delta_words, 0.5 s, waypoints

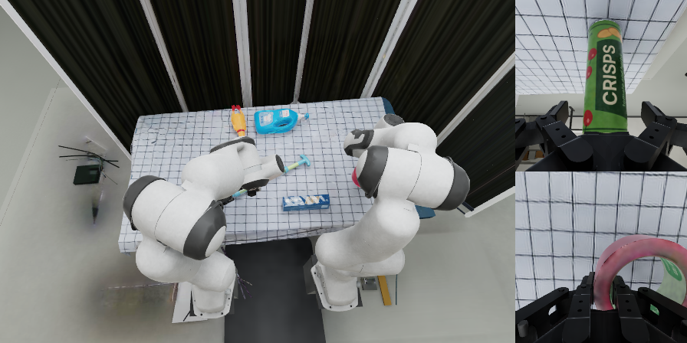R 454 1074 589, 0 100 -1, 5 -1 -100, 18. L -201 1011 446, -80 60 -4, 5 0 -100, 85. Camera 1187, -2 88 47, 100 2 0

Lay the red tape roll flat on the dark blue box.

R left 1 up 12 tipaway 0 close 17 L right 6 up 6 near 1 tipright 3
